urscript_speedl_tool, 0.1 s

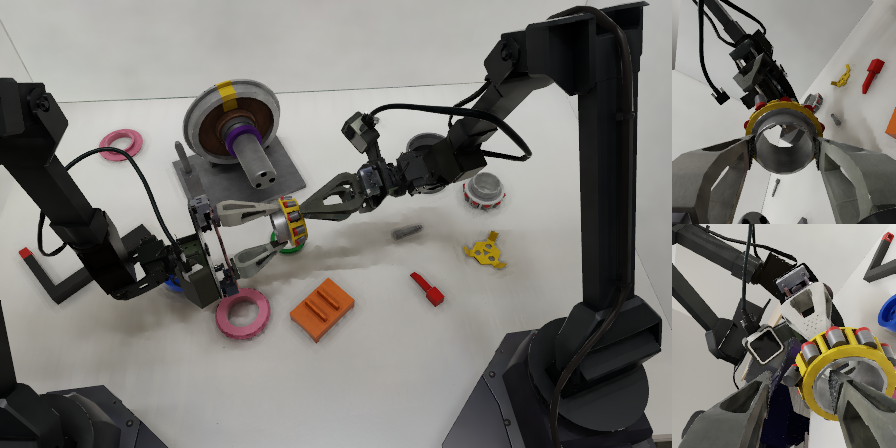R -46 544 394, -93 -2 -36, -18 89 42, 37. L -94 575 386, 92 1 38, 18 87 -46, 50. Camera 715, -1 83 56, 100 1 0

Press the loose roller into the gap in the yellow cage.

speedl(in_tool([0.002, 0.001, -0.003, 0.00, 0.00, 0.00]), a=5) # right
rq_move(115) # right
speedl(in_tool([0.000, 0.000, 0.000, 0.00, 0.00, 0.00]), a=5) # left
rq_move(230) # left
